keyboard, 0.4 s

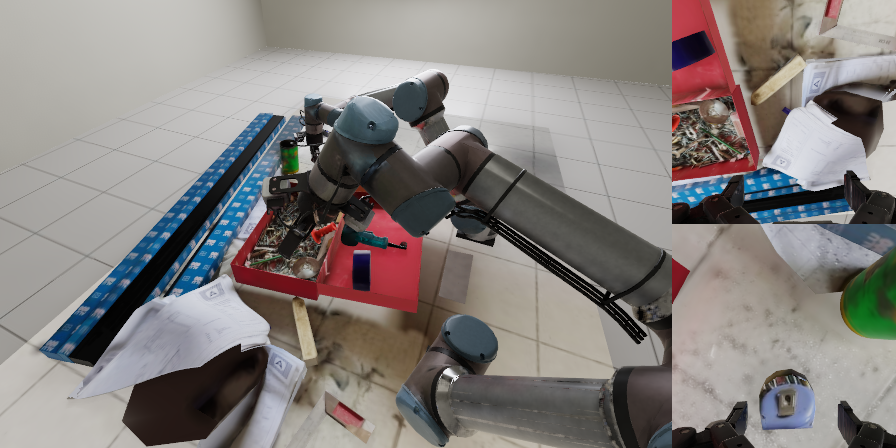R -96 800 1319, -1 100 0, -23 0 97, 80. L -82 453 464, -42 89 19, -40 0 -92, 88. Camera 872, 0 66 75, 100 0 0

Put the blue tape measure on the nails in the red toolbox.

R> d1 f12 s1 z7
